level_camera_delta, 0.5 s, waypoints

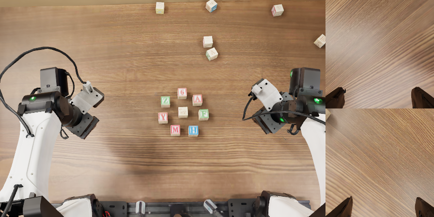R 280 780 238, -16 95 27, 77 -5 63, 62. L -250 780 221, 6 98 17, 80 6 -59, 64. Camera 898, -2 95 31, 100 2 0

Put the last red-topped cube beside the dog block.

R507502501498503498501 L500500499500500500501
